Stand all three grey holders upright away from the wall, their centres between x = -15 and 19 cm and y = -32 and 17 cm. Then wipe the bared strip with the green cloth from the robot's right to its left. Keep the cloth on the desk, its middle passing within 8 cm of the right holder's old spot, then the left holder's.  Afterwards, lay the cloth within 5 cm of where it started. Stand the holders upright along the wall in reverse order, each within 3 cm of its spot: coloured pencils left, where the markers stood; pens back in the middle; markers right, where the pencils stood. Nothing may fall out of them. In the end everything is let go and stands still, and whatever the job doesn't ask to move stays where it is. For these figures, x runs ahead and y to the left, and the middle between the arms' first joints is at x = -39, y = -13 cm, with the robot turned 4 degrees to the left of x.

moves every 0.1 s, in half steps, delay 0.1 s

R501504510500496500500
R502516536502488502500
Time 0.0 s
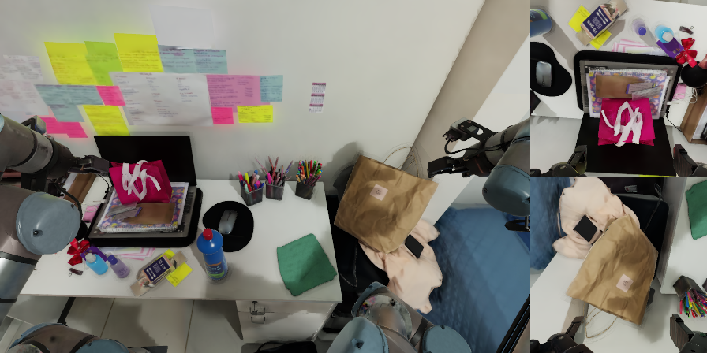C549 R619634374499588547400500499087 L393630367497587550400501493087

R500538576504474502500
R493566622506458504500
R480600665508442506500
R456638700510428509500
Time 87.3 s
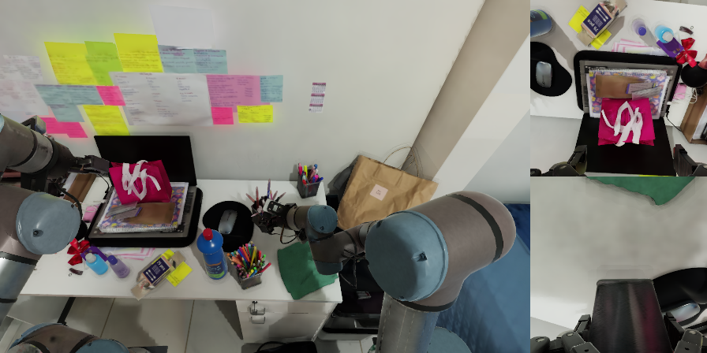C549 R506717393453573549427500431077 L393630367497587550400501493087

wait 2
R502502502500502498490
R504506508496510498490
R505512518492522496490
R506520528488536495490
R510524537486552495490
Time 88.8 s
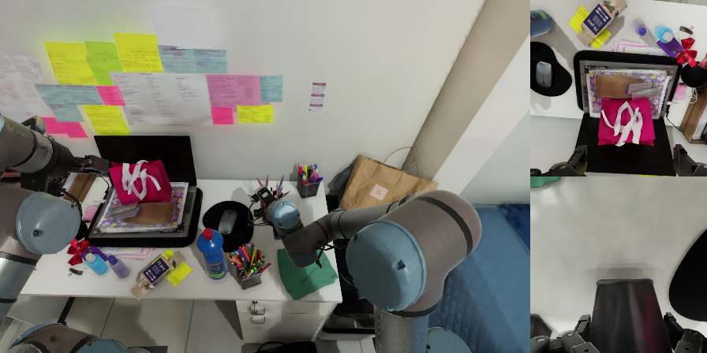C549 R510721405494579561401500489077 L393630367497587550400501493087

R501472518518554499490
R499476512514540501490
R500484508510526501490
R500490504506514500490
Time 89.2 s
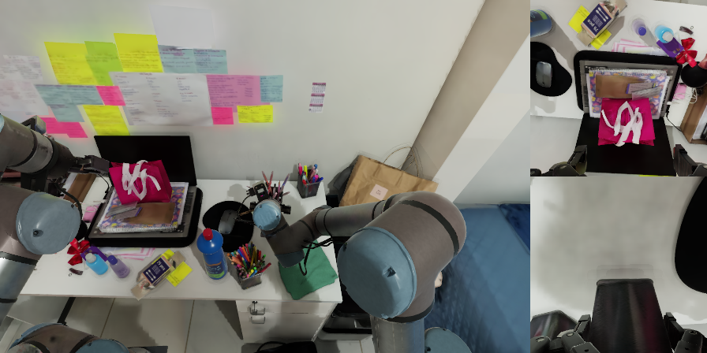C549 R510718408509575566401500514077 L393630367497587550400501493087

R500494502502508500490
hold
hold
hold
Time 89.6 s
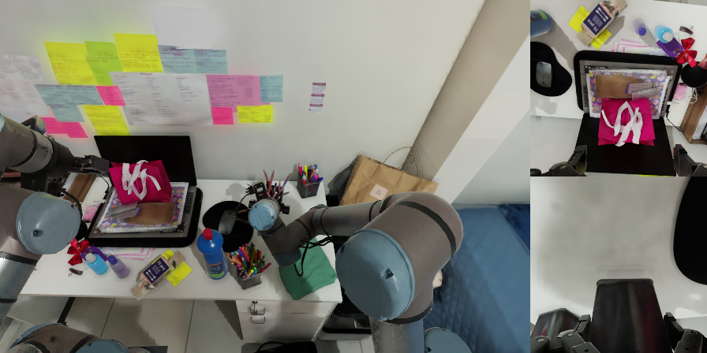C549 R510717408512573567402500518077 L393630367497587550400501493087

hold
hold
hold
R500502504500502500490
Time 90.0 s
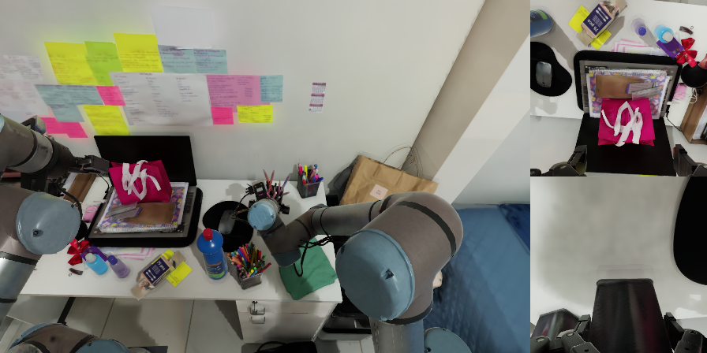C549 R510717408513574566402500519077 L393630367497587550400501493087

R499506516498510502490
R502514534496522502490
R505526554494536504490
R508534573492552504490
R513538587492562502490
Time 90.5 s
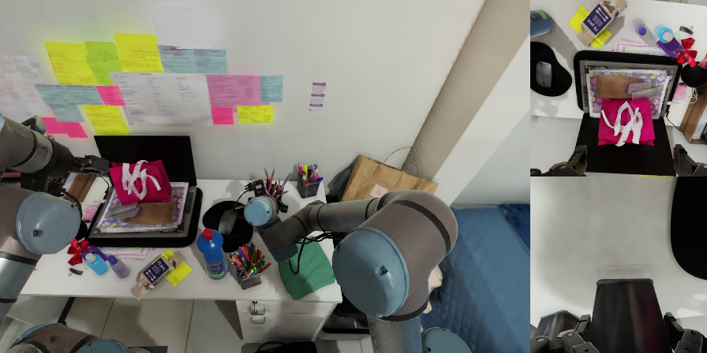C549 R510718411517575564404500526077 L393630367497587550400501493087

R518536595494572502490
R522534597498574500490
R527528594500576496490
R527522588504572494490
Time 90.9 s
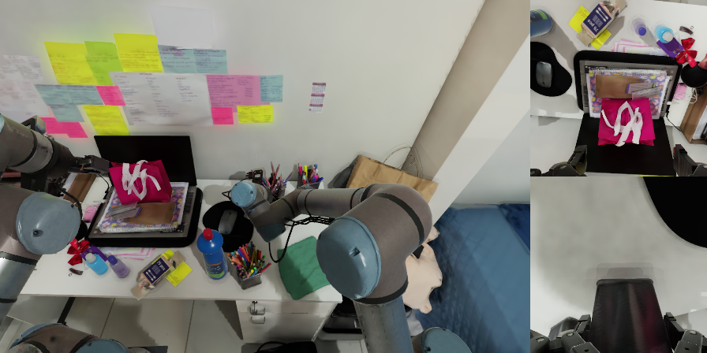C549 R511722422533577555415500552077 L393630367497587550400501493087

R527516578506564492490
R524510564506552492490
R521508547506538494490
R514506529504526496490
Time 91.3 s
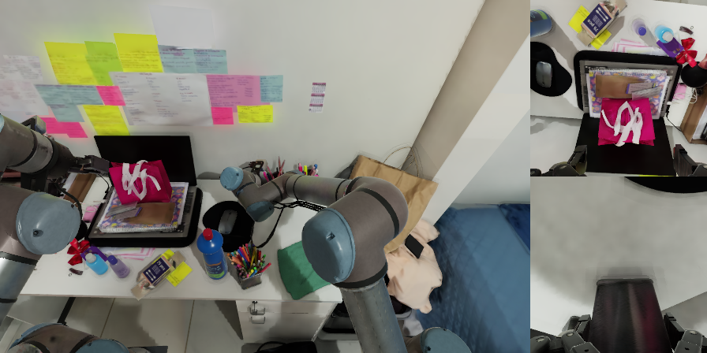C549 R514724431548575546430500572077 L393630367497587550400501493087

R511504517502514498490
R508504508500508498490
R506504504
R504504504
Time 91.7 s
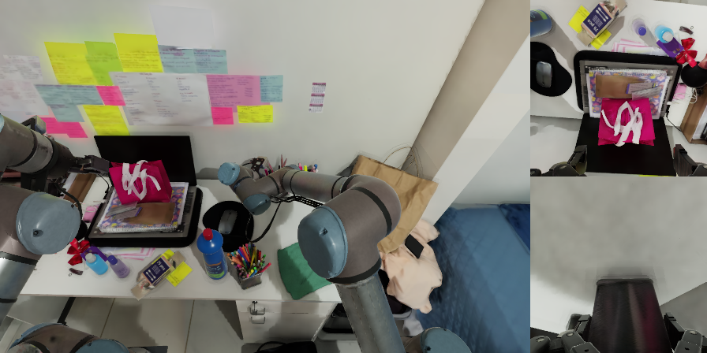C549 R515724434553573542438500578077 L393630367497587550400501493087

R504504502
R502504502
R502504502
hold
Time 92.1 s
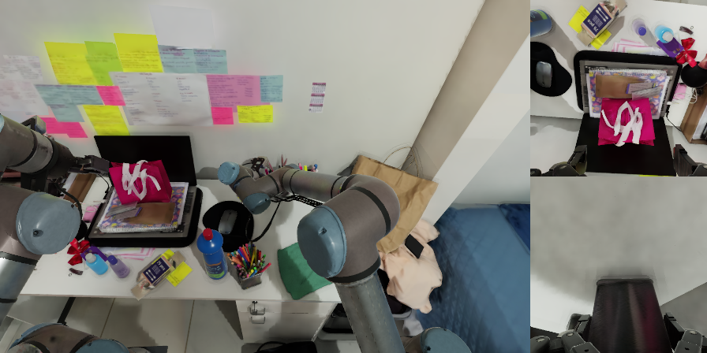C549 R516724434554573542438501579077 L393630367497587550400501493087

hold
hold
hold
hold
R498500500502500500514
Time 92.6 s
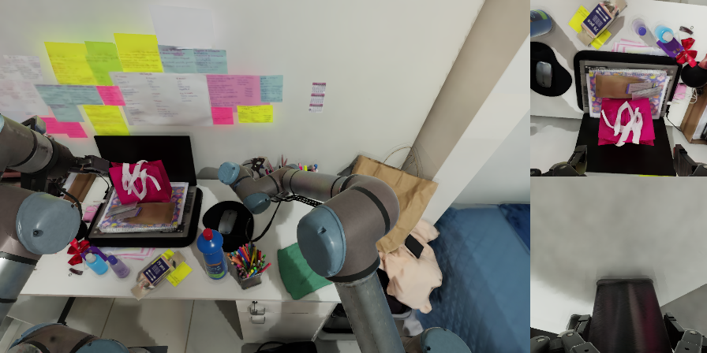C549 R516725435554573541439501579077 L393630367497587550400501493087

R500502498500500500510
R500504498500500500510
R500506498500500500510
R500506498500500500510
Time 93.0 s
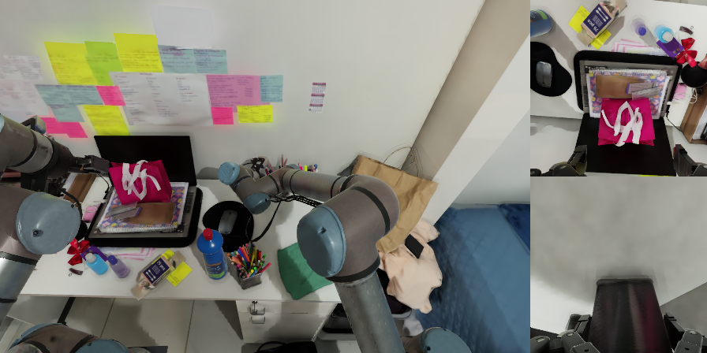C549 R516725435554573542439500579082 L393630367497587550400501493087

R500506498
R500504498
hold
hold
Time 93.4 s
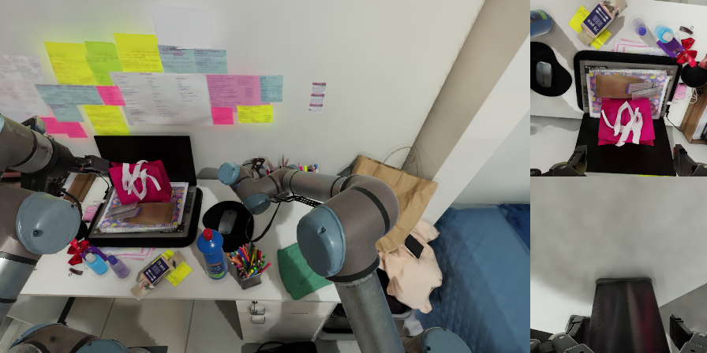C549 R516725435554573542439500579087 L393630367497587550400501493087

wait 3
R494496492500498502500
R483482475498488502500
R467462446496476504500
R447434413496460506500
R433412376494444508500
R423394339496430508500
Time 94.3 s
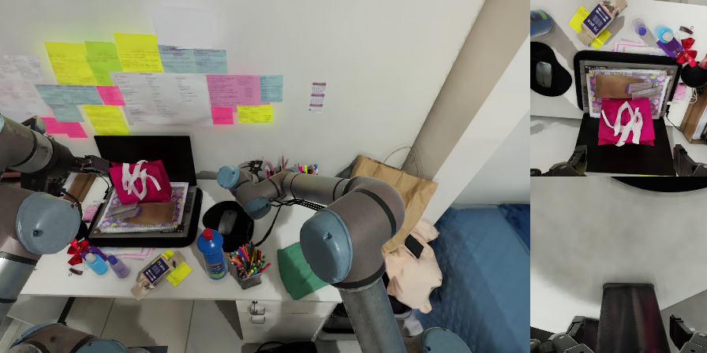C549 R512722429549574545432501573087 L393630367497587550400501493087

R421382305496416508500
R427376277498406506500
R446402323500426506500
R457404307504420504500
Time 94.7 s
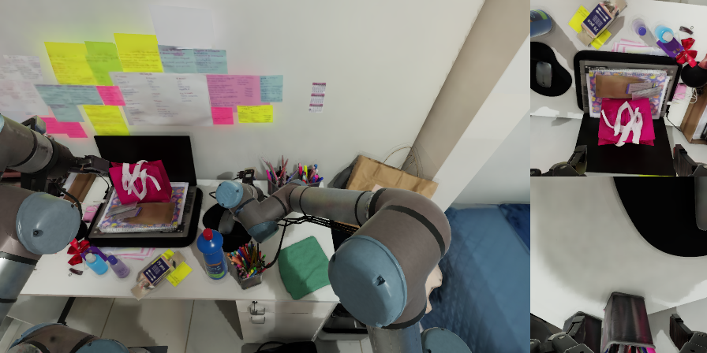C549 R503709407531577556412500548087 L393630367497587550400501493087

R470408298506418502500
R479408276510410501500
R492412267514406501500
R503422274516410499500
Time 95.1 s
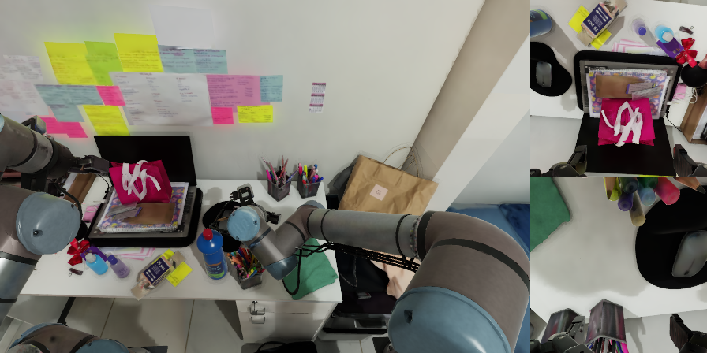C549 R499699383509576564401499516087 L393630367497587550400501493087

R512434294518418499500
R516448329518432499500
R515462373514448499500
R513476419510466501500
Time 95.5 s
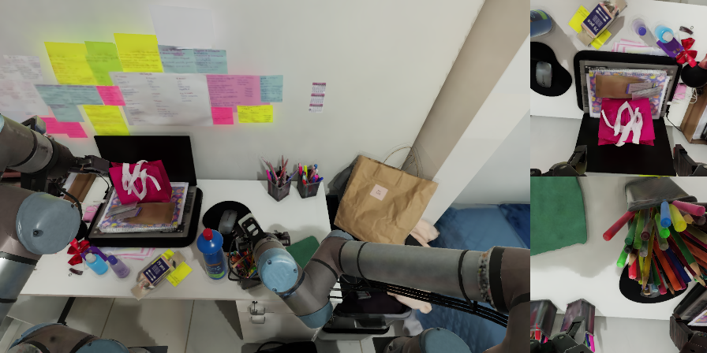C549 R499691358486572568402499481087 L393630367497587550400501493087

R507484452506480500500
R503490476504490500500
R501492488
R500494496
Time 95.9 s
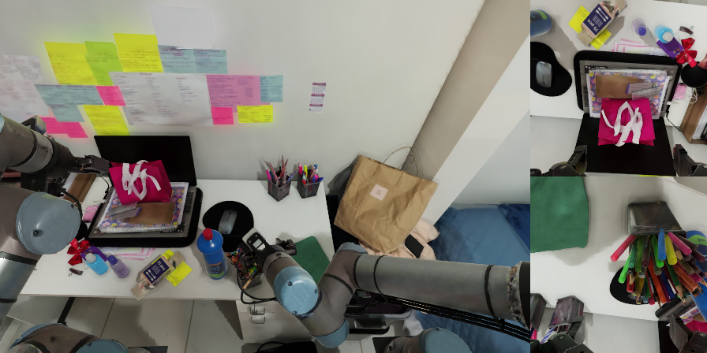C549 R501689350479570568405500470087 L393630367497587550400501493087

R500494498
R500496500
hold
hold
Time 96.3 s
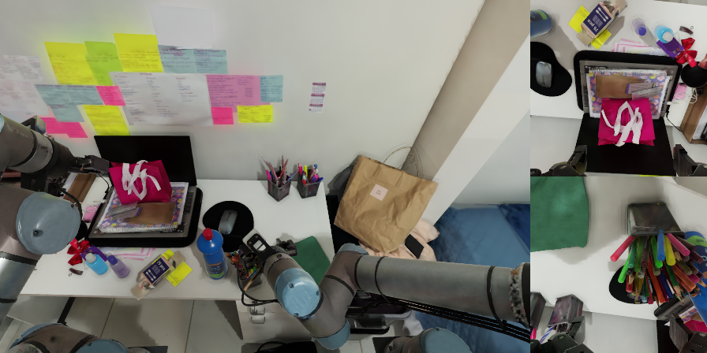C549 R501688350478570568405500470087 L393630367497587550400501493087

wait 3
R497506490502498502500
R488522463506494502500
R482540425512488505500
R482554393518484505500
R487556377520482507500
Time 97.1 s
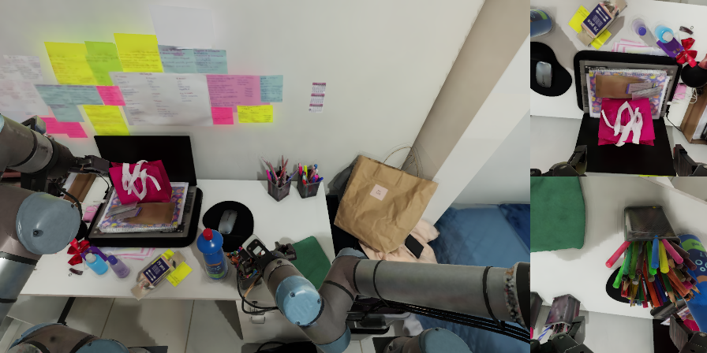C549 R499690346476567570405500467087 L393630367497587550400501493087

R492548389518484507500
R499534420512488505500
R501520450508492504500
R502512474504496502500
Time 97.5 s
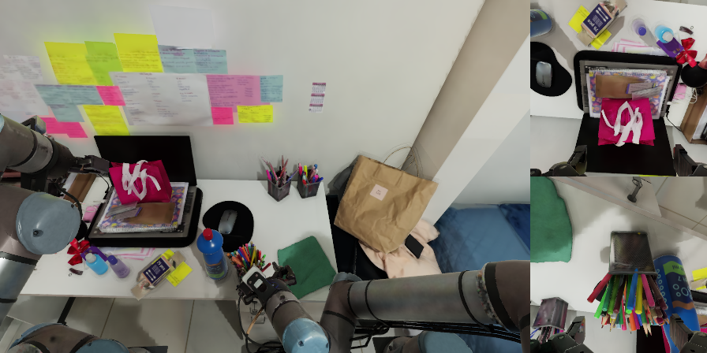C549 R498695333469561573408500461087 L393630367497587550400501493087

R501506486
R500504494
R500504496
hold
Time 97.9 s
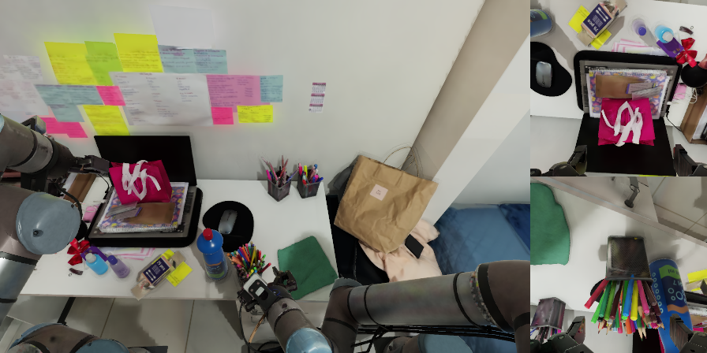C549 R498696331468560573408500460087 L393630367497587550400501493087

hold
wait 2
R498512502
R490546503500504500500
R484592505500506500500
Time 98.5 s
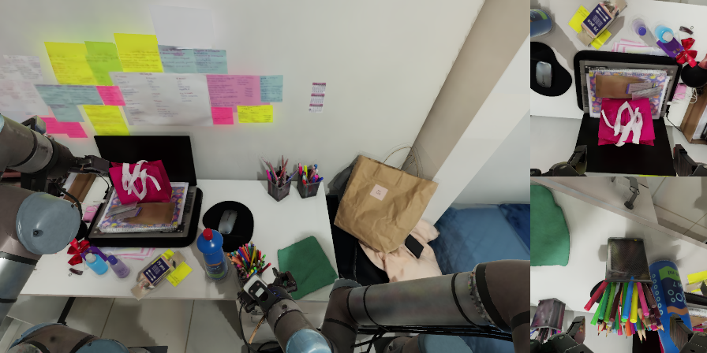C549 R498697331468560573408500460087 L393630367497587550400501493087

R484632503500510500500
R488648501500510500500
R494632500500510500500
R498596498500506500500
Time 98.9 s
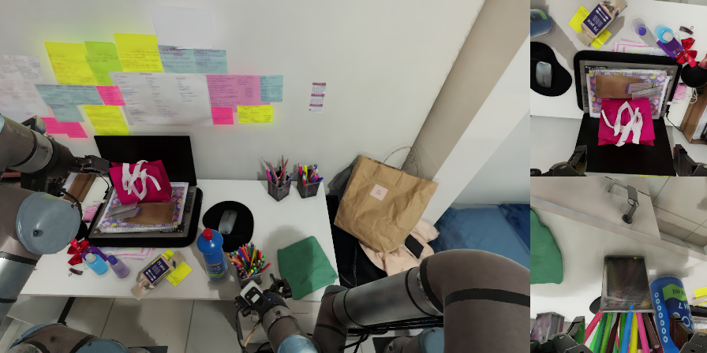C549 R496711331471560574407500463087 L393630367497587550400501493087

R500560498
R500532498
R498514500
R498506500
